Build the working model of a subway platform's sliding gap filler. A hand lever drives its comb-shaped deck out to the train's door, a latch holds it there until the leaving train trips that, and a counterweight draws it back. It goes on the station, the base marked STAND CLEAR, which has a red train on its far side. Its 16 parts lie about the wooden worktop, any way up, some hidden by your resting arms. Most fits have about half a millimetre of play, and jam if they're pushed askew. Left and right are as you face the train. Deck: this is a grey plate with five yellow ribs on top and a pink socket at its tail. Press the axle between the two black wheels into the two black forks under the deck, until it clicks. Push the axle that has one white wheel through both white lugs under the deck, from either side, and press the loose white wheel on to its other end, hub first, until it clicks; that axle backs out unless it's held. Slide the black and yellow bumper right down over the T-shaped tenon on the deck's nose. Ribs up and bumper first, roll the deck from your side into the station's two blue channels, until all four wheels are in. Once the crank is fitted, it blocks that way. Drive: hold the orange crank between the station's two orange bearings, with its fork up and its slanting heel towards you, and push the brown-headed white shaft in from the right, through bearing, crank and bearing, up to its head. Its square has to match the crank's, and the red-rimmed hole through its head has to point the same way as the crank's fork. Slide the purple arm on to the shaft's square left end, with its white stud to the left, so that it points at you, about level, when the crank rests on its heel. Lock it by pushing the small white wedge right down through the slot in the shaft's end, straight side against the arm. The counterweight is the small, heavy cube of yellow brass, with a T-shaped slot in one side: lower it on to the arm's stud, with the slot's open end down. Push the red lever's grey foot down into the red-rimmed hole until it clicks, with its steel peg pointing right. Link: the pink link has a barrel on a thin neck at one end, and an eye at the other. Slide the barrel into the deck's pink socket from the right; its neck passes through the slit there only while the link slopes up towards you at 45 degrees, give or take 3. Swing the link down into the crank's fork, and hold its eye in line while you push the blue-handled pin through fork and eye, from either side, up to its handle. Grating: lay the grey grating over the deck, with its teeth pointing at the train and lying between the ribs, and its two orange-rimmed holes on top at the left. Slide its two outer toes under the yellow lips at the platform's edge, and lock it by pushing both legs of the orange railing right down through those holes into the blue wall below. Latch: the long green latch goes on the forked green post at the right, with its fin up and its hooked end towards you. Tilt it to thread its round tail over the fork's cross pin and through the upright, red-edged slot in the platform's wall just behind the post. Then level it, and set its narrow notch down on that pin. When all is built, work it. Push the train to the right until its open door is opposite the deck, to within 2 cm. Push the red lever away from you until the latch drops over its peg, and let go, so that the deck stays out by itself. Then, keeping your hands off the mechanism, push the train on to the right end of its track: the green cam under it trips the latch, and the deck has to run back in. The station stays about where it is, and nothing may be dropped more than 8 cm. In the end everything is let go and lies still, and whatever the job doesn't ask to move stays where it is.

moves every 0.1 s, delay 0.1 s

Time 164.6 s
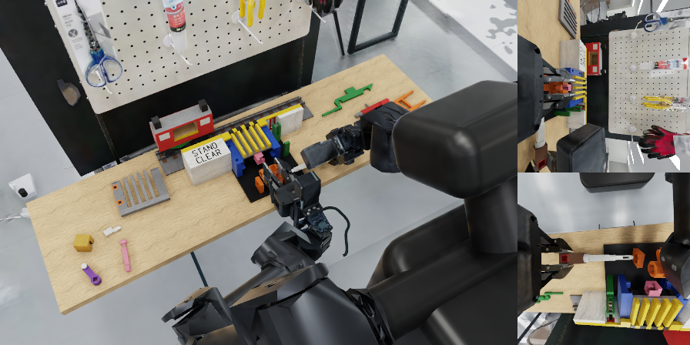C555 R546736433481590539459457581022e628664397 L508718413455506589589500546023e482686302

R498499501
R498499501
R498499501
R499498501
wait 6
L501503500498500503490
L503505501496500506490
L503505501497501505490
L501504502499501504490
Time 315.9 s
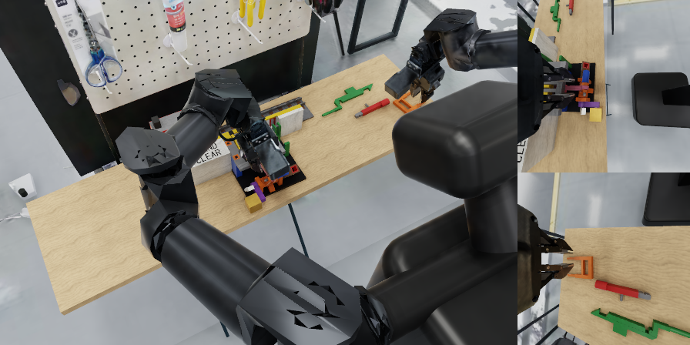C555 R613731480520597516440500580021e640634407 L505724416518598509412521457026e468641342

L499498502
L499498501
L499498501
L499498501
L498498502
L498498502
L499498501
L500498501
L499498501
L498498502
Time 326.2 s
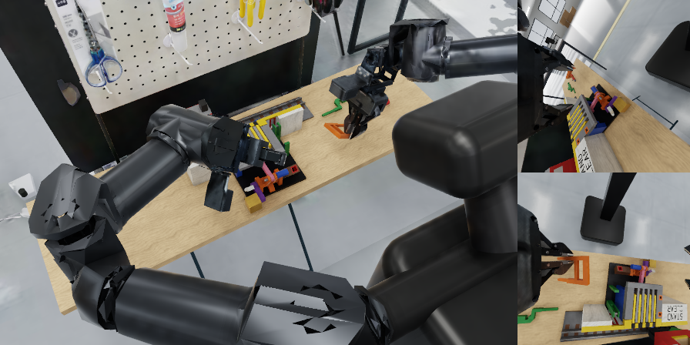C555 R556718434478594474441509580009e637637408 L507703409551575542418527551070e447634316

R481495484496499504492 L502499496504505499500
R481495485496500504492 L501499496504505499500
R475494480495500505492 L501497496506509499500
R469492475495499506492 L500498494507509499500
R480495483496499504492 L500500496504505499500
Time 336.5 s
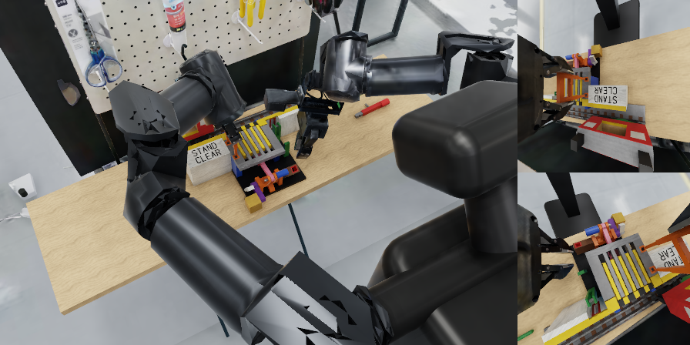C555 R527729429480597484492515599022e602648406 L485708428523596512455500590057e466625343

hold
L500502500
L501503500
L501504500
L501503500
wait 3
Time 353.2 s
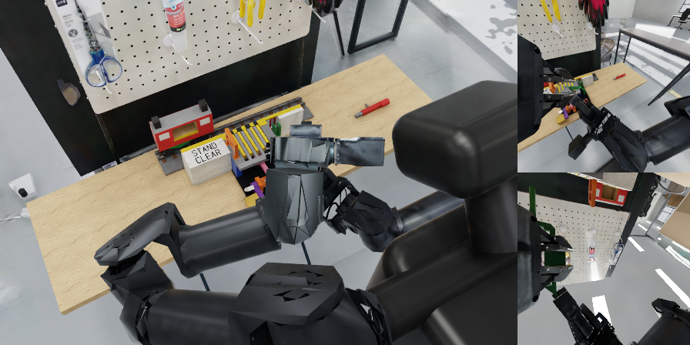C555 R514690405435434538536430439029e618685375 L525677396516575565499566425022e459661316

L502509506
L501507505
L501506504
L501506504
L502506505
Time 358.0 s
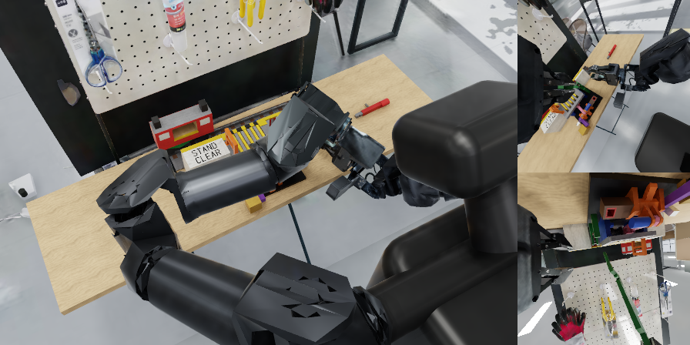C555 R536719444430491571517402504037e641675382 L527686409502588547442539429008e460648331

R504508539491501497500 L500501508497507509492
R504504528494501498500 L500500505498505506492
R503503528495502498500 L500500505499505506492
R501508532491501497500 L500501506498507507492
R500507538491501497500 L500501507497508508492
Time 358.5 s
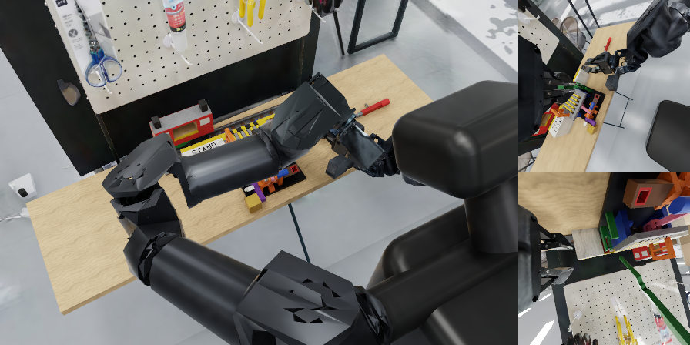C555 R537725458431506572512403520037e638673386 L528687412496590544430529435008e462643335

R500502527495501499500 L499500506498505506492e503485510
R499503526495501499500 L500500506499505506492e504484510
R498508530492501498500 L500500507498507508492
R499504535492502498500 L500501507498507508492
R498500524495501499500 L499500506499504506492
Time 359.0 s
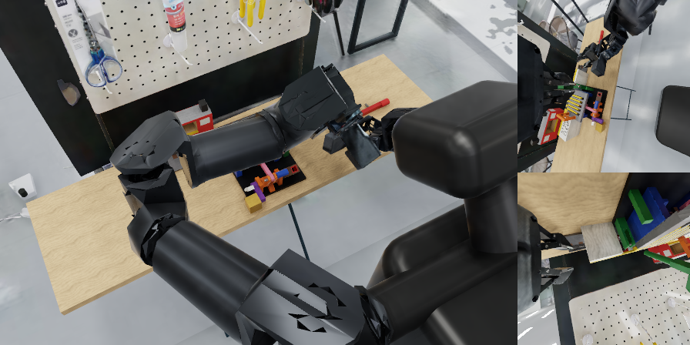C555 R537729473432519571509406534037e632670391 L528688414490591541419517443008e465637340

R498500519497501499500 L499501506498505507492
R499503518496500499500 L500502507497507508492
R499502517496500500500 L500502507498507508492
R500500512e491502500 L499501504499504505492
R499499504 L498503504499502503492e503490505
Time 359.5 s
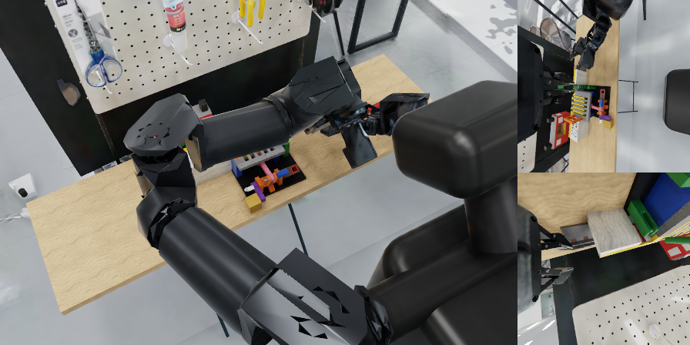C555 R537730482433525569507409541037e626669394 L528689417484591539413505452008e468633344

L498505505499502503492e504491505
L497505506500502503492
L498505505500502502492
L498506504
L499506504
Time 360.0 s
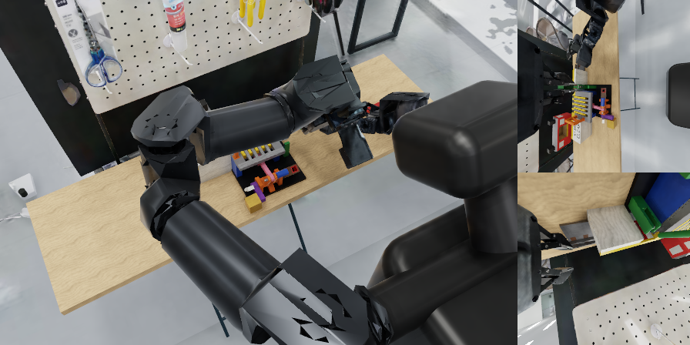C555 R537730482433525569508409541037e625670393 L527692419481590538411501455008e470631346

L499505503
L499503501
hold
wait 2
L499504502
L498505505
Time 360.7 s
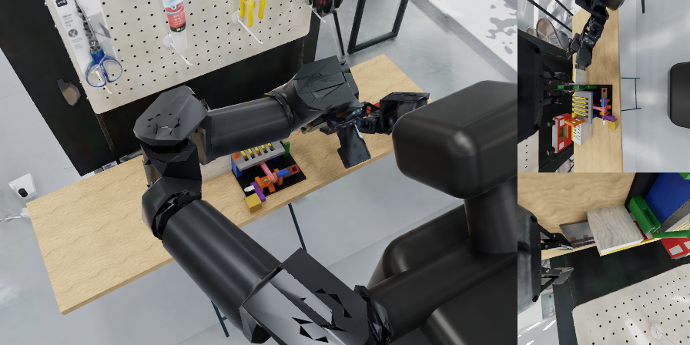C555 R537730482433525569508409541037e625670393 L526693421481590539411501455008e471631346

L499504504
L499504504
L498505504
L497505505
L498504504
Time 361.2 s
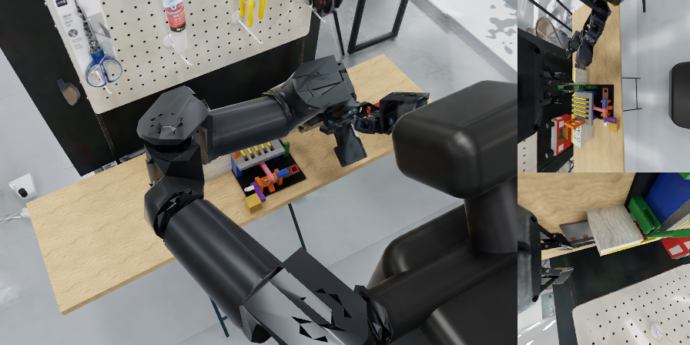C555 R537730482433525569508409541037e625670393 L525695423481590539411501455008e471632347

L499502502
hold
hold
hold
L500502501
L499503503
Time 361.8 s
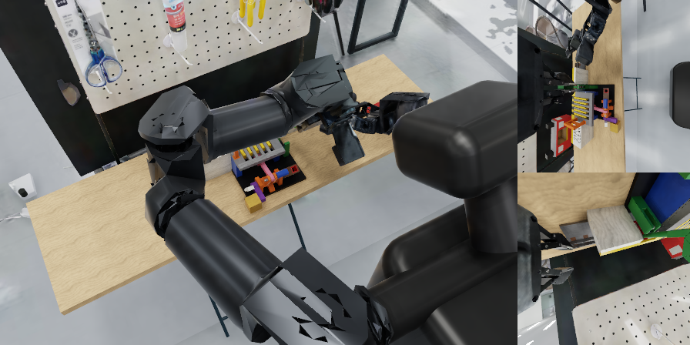C555 R537730482433525569508409541037e625670393 L525696424481590539411501455008e472632347

L498503504
L498503504
L498504504
L498504504
L497504505
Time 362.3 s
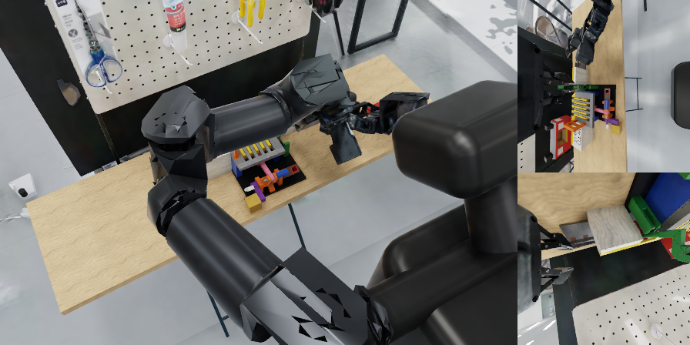C555 R537730482433525569508409541037e625670393 L524698426481590539411501455008e472632348

L497504506
L498504505
L498504504
L497504504
L498504504
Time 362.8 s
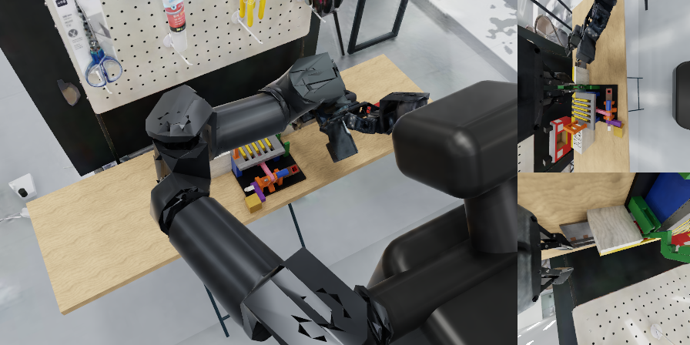C555 R537730482433525569508409541037e625670393 L523699429481590539411501455008e474632348

L498504505
L498504505499501500492
L497503504
L498503505e503507500
L498503506e503507501
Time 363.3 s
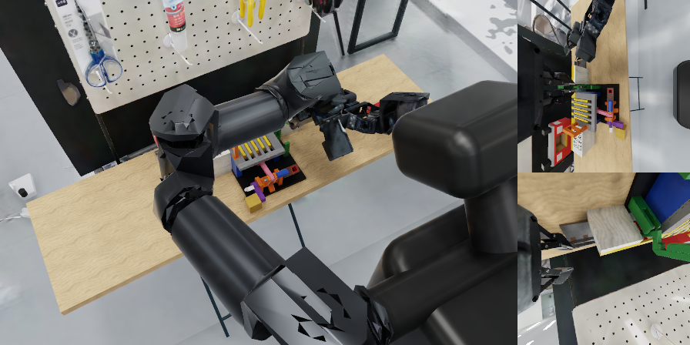C555 R537730482433525569508409541037e625670393 L521701431481591538410500456008e475633349

L499504504
L498504504
L498505504502499501492
L499504502
L502505498503500501492
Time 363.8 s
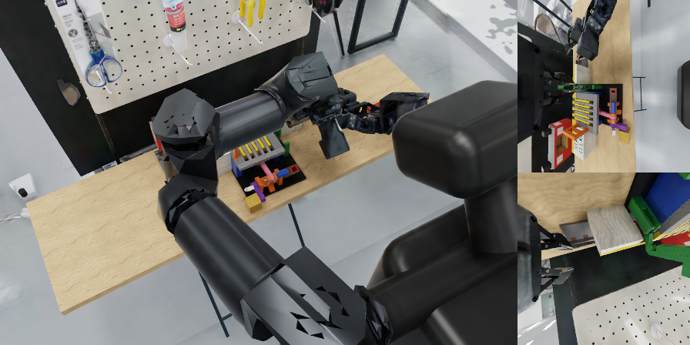C555 R537730482433525569508409541037e625670393 L520703433481590539411500455008e476635349

L502505497505500502492
L502507496505500503492
L502507496504500503492
L502507496504500502492
L501507495505500502492e497513494
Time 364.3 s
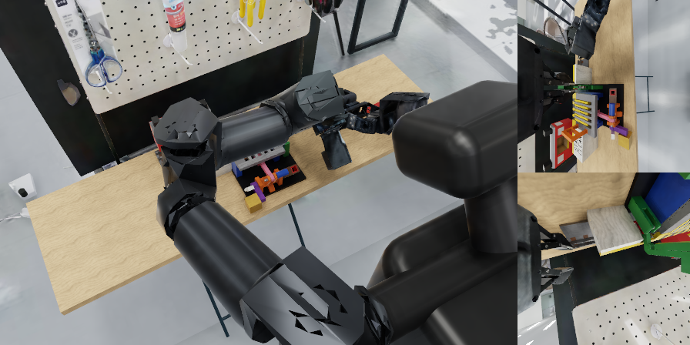C555 R537730482433525569508409541037e625670393 L521706432477585547411500455008e475638348

L502507495505500503492e497514494
L502507495505500502492
L502507496505500502492
L502507495505500502492
L502507495505500502492
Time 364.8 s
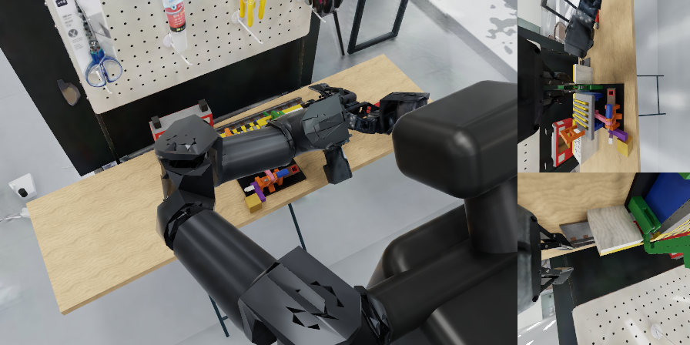C555 R537730482433525569508409541037e625670393 L522709431473579555411500455008e474643346

L502507495504500502492
L502507496504500503492
L502507496505500503492
L503508495505500502492
L502507495504500502492e502514494
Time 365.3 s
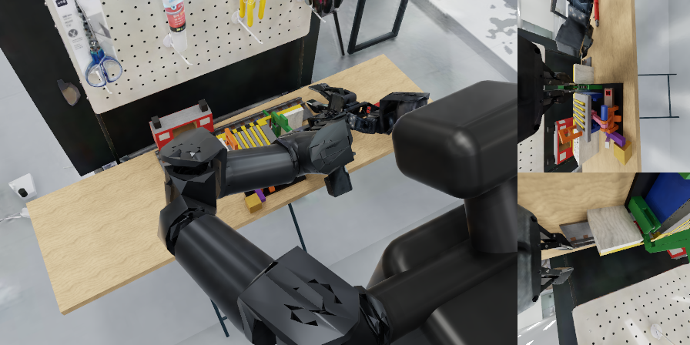C555 R537730482433525569508409541037e625670393 L522712429469572562411500455008e475647344

L502508496504500502492e502514495
L502508497504499501492
L501508497503500502492
L501507497
L501506498503500501492
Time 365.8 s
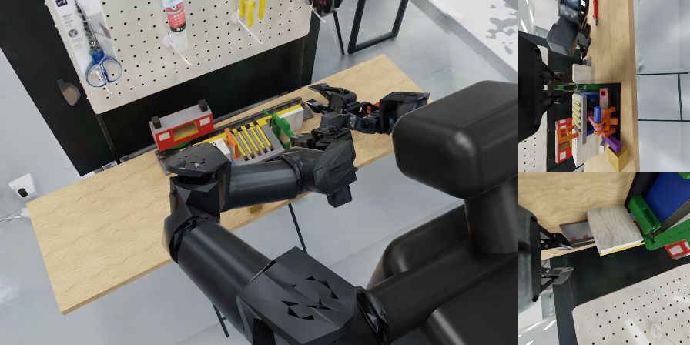C555 R537730482433525569508409541037e625670393 L523715428467566567410500456008e476652343

L501506499505499502492
L501509496504500502492
L501507497e502511494
L501506498502500501492e503512494
L501506498503499501492
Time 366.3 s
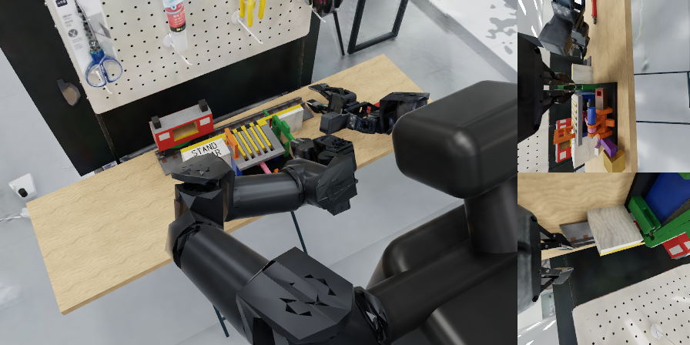C555 R537730482433525569508409541037e625670393 L523718428465560572410500456008e477656341

L501508497504499502492
L501506498503500502492
L501507497502500501492
L501506499503500501492
L501507498
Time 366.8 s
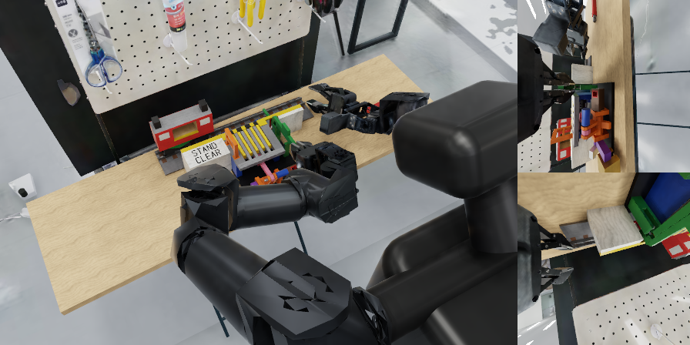C555 R537730482433525569508409541037e625670393 L523720427463554575410500456008e479660340

L501506499501500501492e504511494
L500505500502499501492e504512493
L501507499502499500492
L501507499
L500506499501500500492
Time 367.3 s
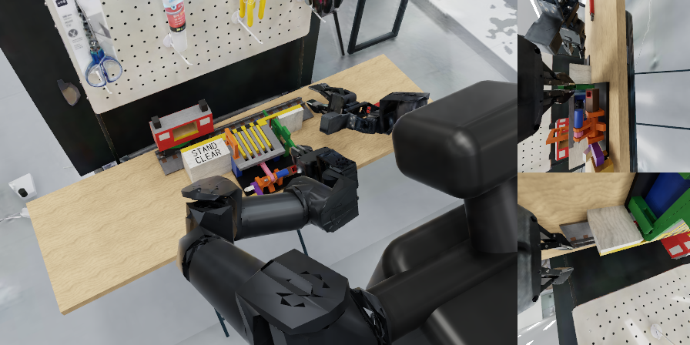C555 R537730482433525569508409541037e625670393 L524723427461551577411500455008e481664338

L500500500
L500500500
hold
hold
hold
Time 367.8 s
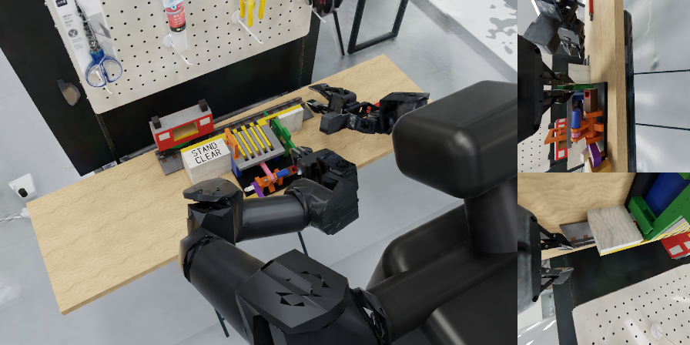C555 R537730482433525569508409541037e625670393 L524724426462551577411500455008e481665337

L500500501
L500501501
L500502500501500500492
L499503500
L499503500
L499502501
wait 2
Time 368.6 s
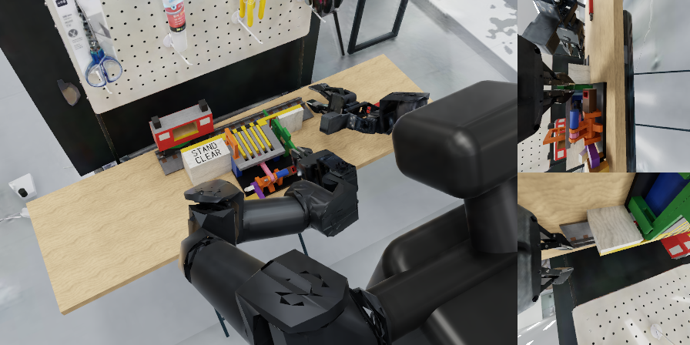C555 R537730482433525569508409541037e625670393 L524725426462550578411501455008e482665337

hold
hold
R500500500500500499489 L499500501500500500514
R500500500500500499489 L499500501500500500514
R500499500500500500492 L499500500500500500511
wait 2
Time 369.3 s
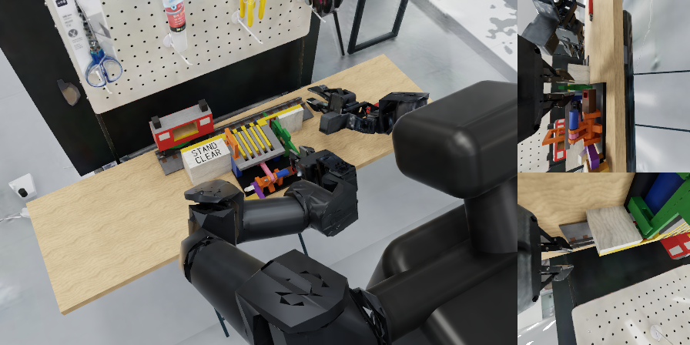C555 R536730482433526569507409541026e626670393 L524725427462550578410501456020e482665337

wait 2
R503500500498500498500 L502497496
R505500500497500496500 L504495492
R511499499494500492500 L506490485501499499500
R515499497490499489500 L507486479502499497500
R517496497489499488500 L507485477504498492500
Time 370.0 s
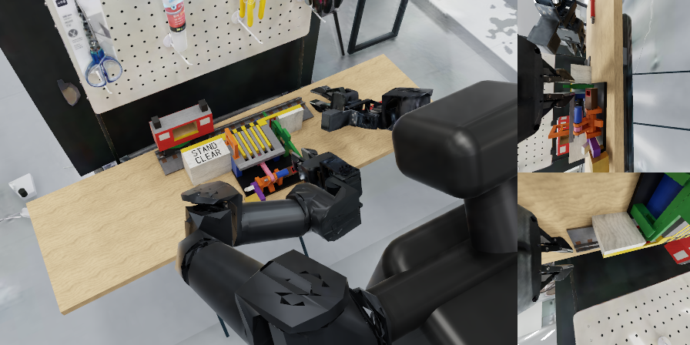C555 R540732481436538566499413549026e630667394 L525722422462550578411502455021e480666335

R519496499489499487500 L503486476506496489500e488512478
R517495498489499487500 L501488475507495486500e488516473
R518495499489499487500 L499489474507494483500
R517495498489499487500 L498488475508495483500
R518495499489499487500 L498488476508495483500
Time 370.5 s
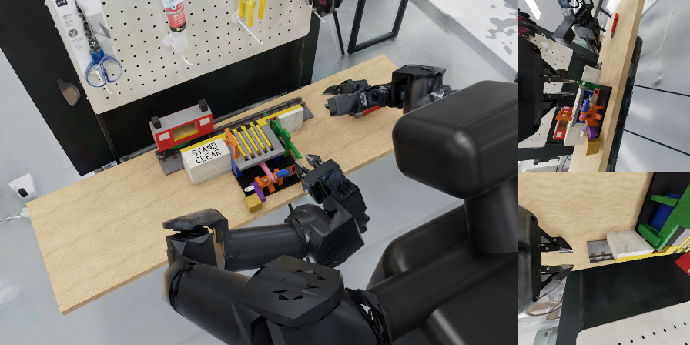C555 R550732478448567553478429567026e637659398 L526713411467547582418528450021e474670326

R516495498489499487500 L499489475507494483500
R517495499489499487500 L499489475507494483500
R516495499489499487500 L499489475508495484500e499515470
R518496501489500486500 L499489476508495484500e501516469
R516496500489499486500 L498491476506494483500
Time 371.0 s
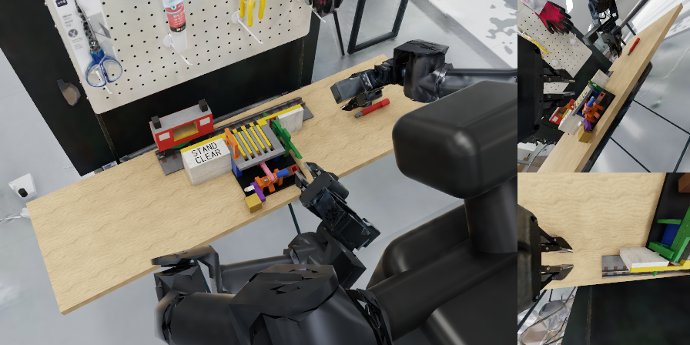C555 R560732476467588534462455581026e636653402 L525705399473542586436559451021e471676313

R514495499490499488500 L499491478506495485500
R507495501495499493500 L500495487504497491500
R507497501494499492500 L500498492502498495500
R511499497491499490500 L499496494502498496500
R508497500494499492500e487499503 L499498494501499496500
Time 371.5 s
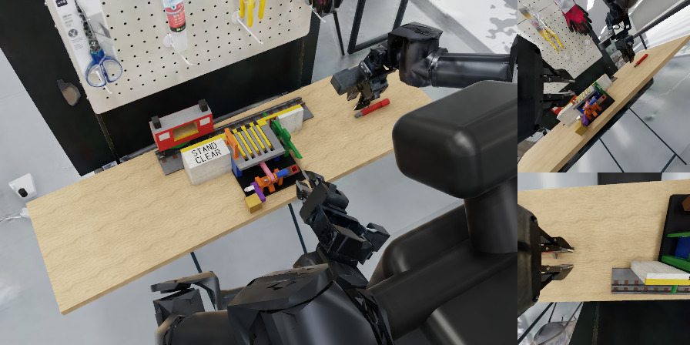C555 R567731474485597517454478586026e630648406 L525702392475540588451573453021e472679305

R506498501495499494500 L499500497
R505500499495500495500
R505499499496500495500
R505499499495499494500
R503499500497499496500
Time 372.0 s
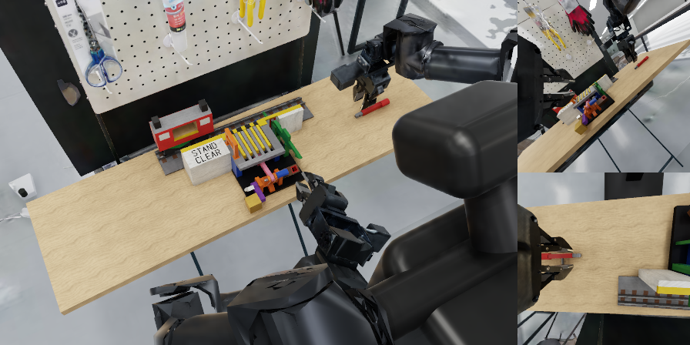C555 R572731473497600507452493587026e625648407 L525701391476540588453575453021e472680304

R502498501498500497500
R505499499496500496500
R502499500498500497500
hold
hold
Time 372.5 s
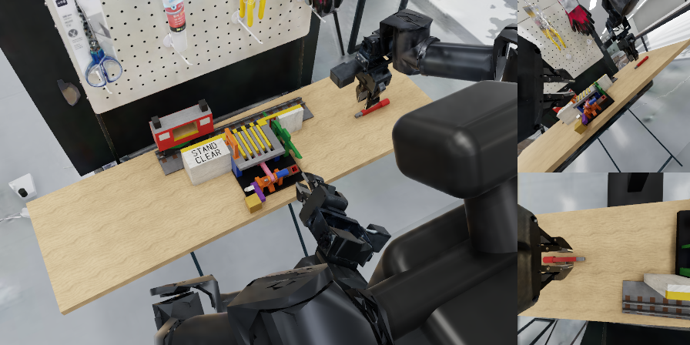C555 R574730473502600502452500588026e621647408 L525701391476540588453575453021e472680304

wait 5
R501507501
R502514502
R502512500
R501511499
R501511500
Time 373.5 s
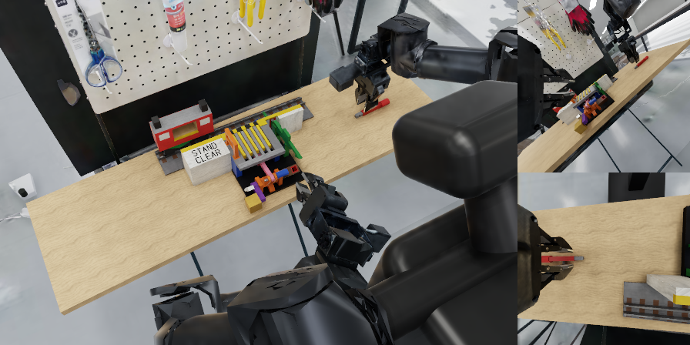C555 R574734474503600502451499587026e619648407 L525701391476540588453575453021e472680304

R502512499
R501510499
R501509500
R500509500
R500509499
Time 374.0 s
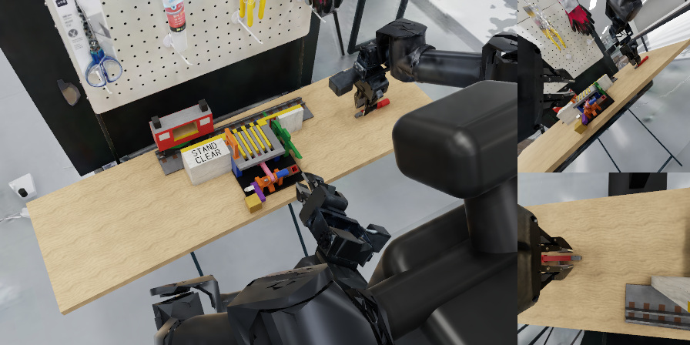C555 R574738474503600502451499587026e616650406 L525701391476540588453575453021e472680304

R500508498
R501505499
R501503499
hold
hold
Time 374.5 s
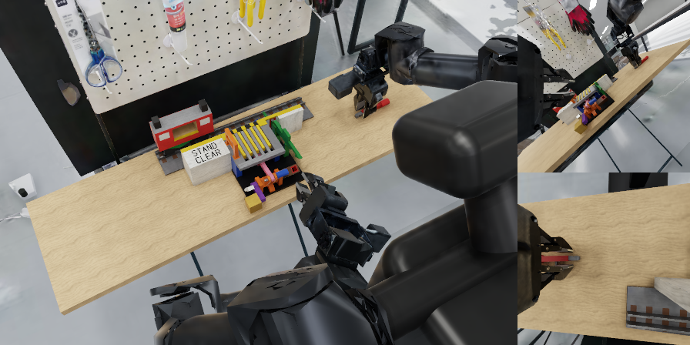C555 R574740474503600502451500587026e614651406 L525701391476540588453575453021e472680304

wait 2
R500500500500499500474
R500500500500499500474
R500500501500500500485
R501500501500500500489
R501500500500500500489
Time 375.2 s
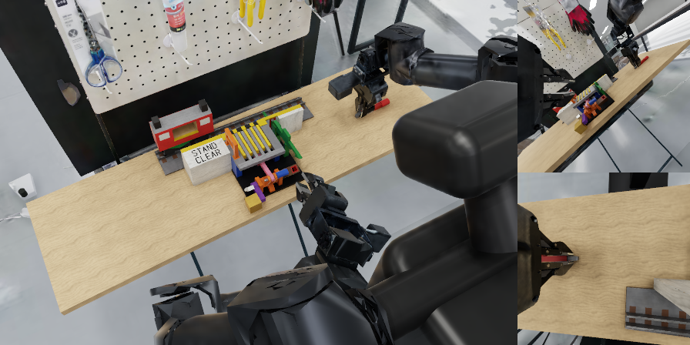C555 R574741474503600502451500587012e614651406 L525701391476540588453575453021e472680304

R500500500500500500489
hold
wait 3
R501495500 L499502506500500500507
R501490500 L497505512500500500507
R495483495498502501490 L495505517
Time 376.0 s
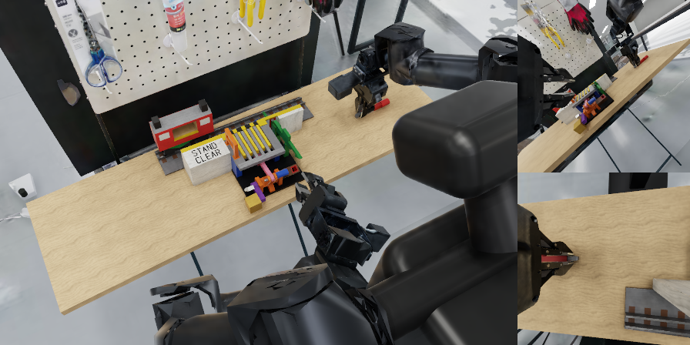C555 R574740473503600502451500587012e615651406 L525703392476541588453575453024e472680304

R489478490497505502490 L494505518
R481479484495507503490 L497502512
R477482479493508503490 L499499505
R478486480494507503490 L500498502
R475487479494507504490
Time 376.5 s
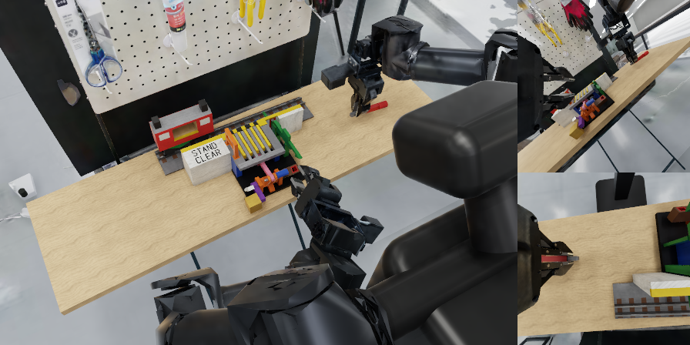C555 R567732465500600492461507592012e618648407 L523705397476541588453575453027e472679307

R475487476492508504490
R474488475492508504490
R474488476493508503490
R474488475493509503490
R473488475493508504490
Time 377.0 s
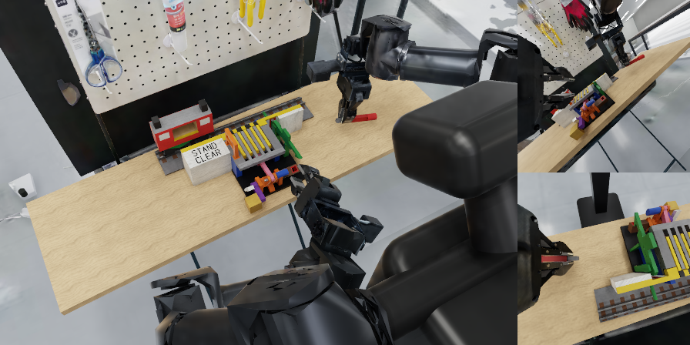C555 R556726454492598480476517596012e615648407 L523704397476540588453575453027e472679307

R474488475492508504490
R474488474492508504490
R474488475493508503490
R474488475493508503490
R473488474492508504490
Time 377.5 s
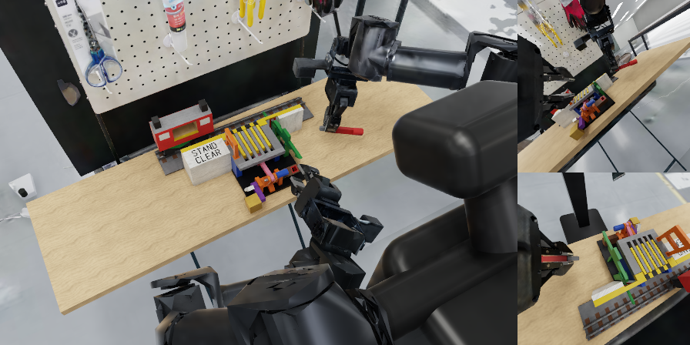C555 R544720441483594469491530595012e610650406 L523704397476540588453575453027e472679307

R474488475492508504490
R475488475492509504490
R474488474492509504490e487511493
R474489475493508504490
R473489473492508504490
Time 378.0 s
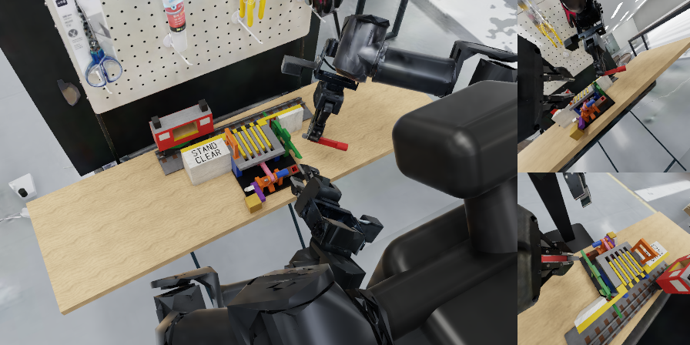C555 R531714429471587461505542591012e605653404 L523704397476540588453575453027e472679307

R474488473492509504490
R474488474492508504490
R484493484495504503490
R487494487496504502490
R487493487496505502490
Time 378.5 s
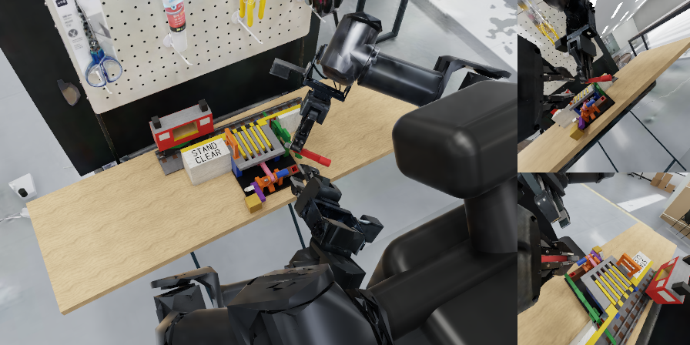C555 R521710418462581455514553584012e599657401 L523704397476540588453575453027e472679307

R486491487496505502490
R491491495497505501490
R494493499498504501490
R494495497499503501490
R494496497499502501490
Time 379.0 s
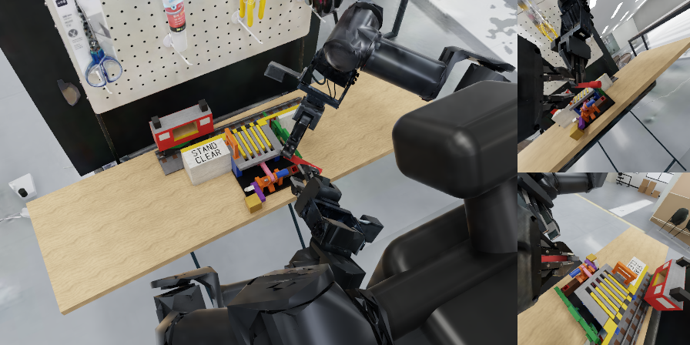C555 R515707412457577453519558579012e598653402 L523704397476540588453575453027e472679307

R495496497498502501490
R495496495
R495496496499502501490
R494495497498502501490
R497497499
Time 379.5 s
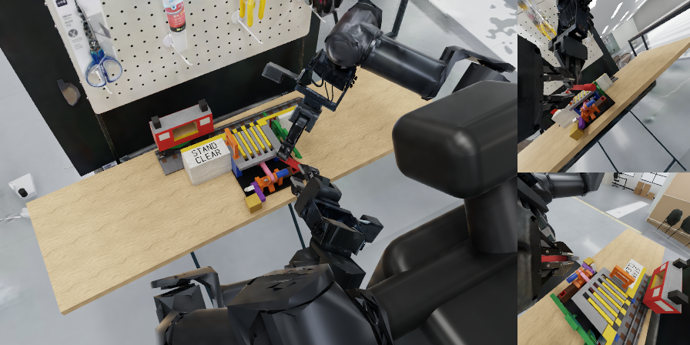C555 R513706410454576453521560577012e598653402 L523704397476540588453575453027e472679307

R499498500
hold
hold
hold
L499503505
L497506510
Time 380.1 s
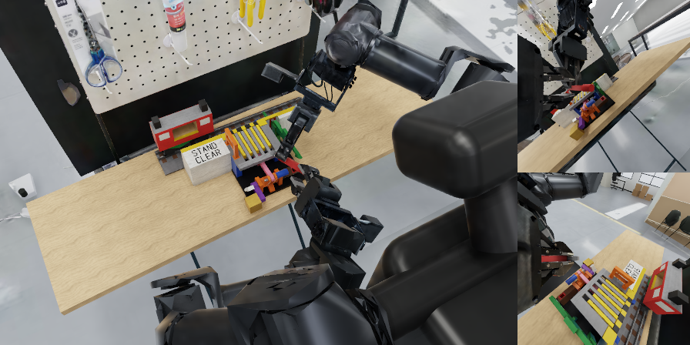C555 R513706410454575452521561576012e598653402 L523705398476540588453575453027e472679307

L497504508
L497503507500499500500
L497504508
L497503509
L497502508
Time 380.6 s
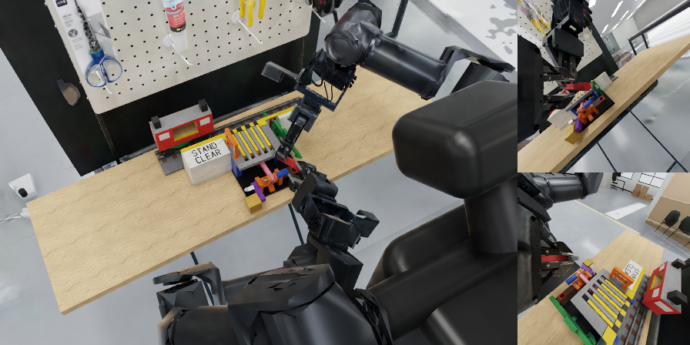C555 R512706410454575452521561576012e598653402 L522707402475541588454575453027e473679309

L497502506
L497502506
L498502507
L498501506
L499501503
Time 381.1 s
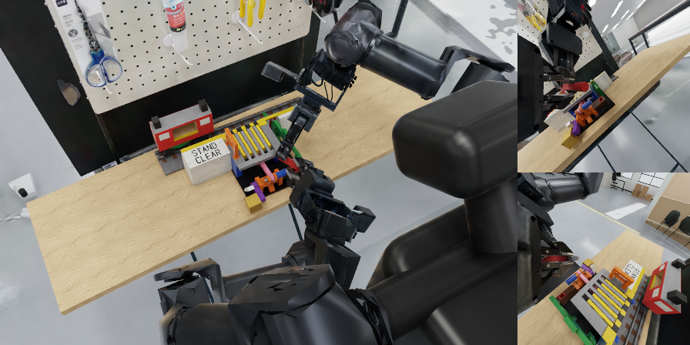C555 R512706410454575452521561576012e598653402 L521708405475541588454575453027e474679310

hold
hold
hold
L499500500499500500472
L499500500499500500472
